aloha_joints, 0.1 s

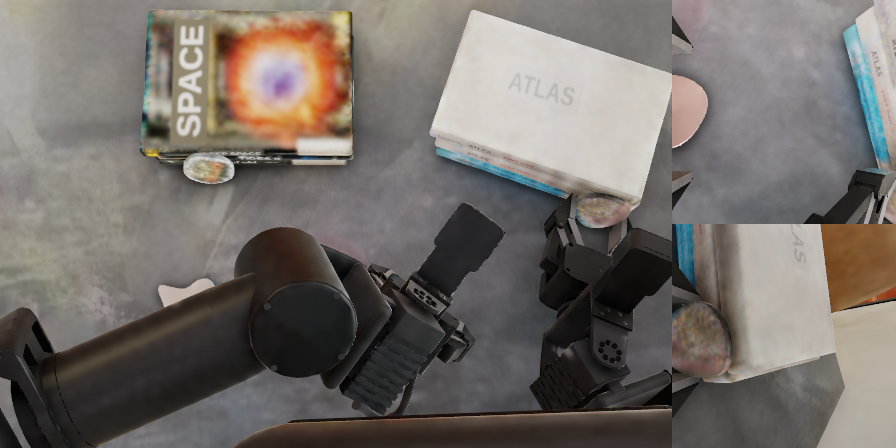R joints 22 -21 26 -93 -35 -11 -40, 354 -247 26, 82 -28 -49, -38 -92 -12, 53. L joints -23 20 -69 -102 81 56 60, 261 -53 40, 27 -22 -94, -63 -78 0, 83. Camera 154 38 911, 22 -1 -98, -2 -100 0
[-0.408, 0.352, -1.200, -1.778, 1.420, 0.978, 1.048, 0.78, 0.381, -0.358, 0.457, -1.624, -0.610, -0.192, -0.705, 0.50]

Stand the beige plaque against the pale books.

[-0.408, 0.352, -1.200, -1.778, 1.420, 0.978, 1.048, 0.79, 0.381, -0.358, 0.457, -1.624, -0.610, -0.192, -0.705, 0.38]
